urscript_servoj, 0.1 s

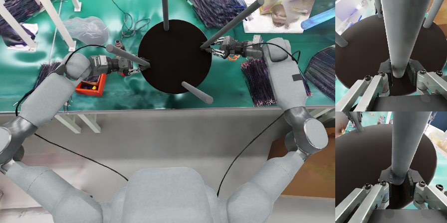R joints 19 40 -45 55 57 7 -67, 678 -181 250, 35 88 -33, 92 -25 31, 22. L joints -31 -36 64 -85 -54 -2 45, 602 58 233, 31 -83 -45, -90 -11 -43, 22. Camera 46 2 1086, 36 -2 -93, -3 -100 1
servoj([0.3317, 0.6962, -0.7820, 0.9636, 0.9888, 0.1232, -1.1706]) # right
rq_move(200) # right
servoj([-0.5372, -0.6354, 1.1095, -1.4872, -0.9444, -0.0395, 0.7836]) # left
rq_move(199) # left

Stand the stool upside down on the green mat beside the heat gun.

servoj([0.3141, 0.7176, -0.7941, 0.9090, 1.0101, 0.0895, -1.2007]) # right
rq_move(255) # right
servoj([-0.5310, -0.6684, 1.1231, -1.4180, -0.9771, -0.0194, 0.8552]) # left
rq_move(255) # left
